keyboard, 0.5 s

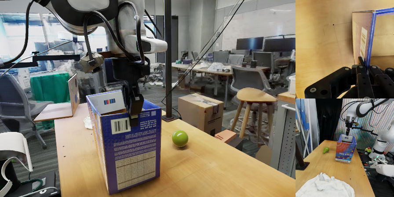R -47 187 403, 0 100 0, -32 0 95, 3. Camera 393, -1 30 95, 100 5 0

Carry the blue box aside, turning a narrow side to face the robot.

> d4 r60 s31 e11 x3
